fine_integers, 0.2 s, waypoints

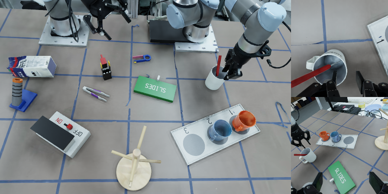R 363 -39 328, 43 66 -62, 67 -69 -27, 88. L 380 416 136, -3 0 -100, 100 -5 -3, 39. Camera 881 -1 772, -51 8 -86, 2 100 8
36290,-3927,32754,-22988,-7669,-9208,8800,38002,41580,13623,-22543,-21535,396,3908

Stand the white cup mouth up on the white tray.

36291,-3941,32738,-22987,-7667,-9207,8800,38037,41481,12152,-22527,-21528,415,3572
